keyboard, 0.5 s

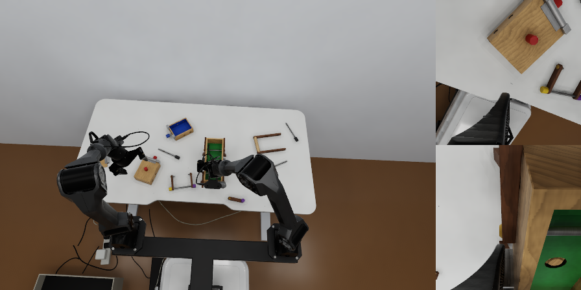R 8 1104 463, 2 92 39, -100 1 4, 96. L -329 1009 430, 27 96 11, 83 -29 48, 97. Camera 1200, 2 89 46, 100 -2 0

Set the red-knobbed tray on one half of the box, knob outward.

R> d5 r39 s15 e1 L> d1 f20 w4 i4 e11 j9 x1
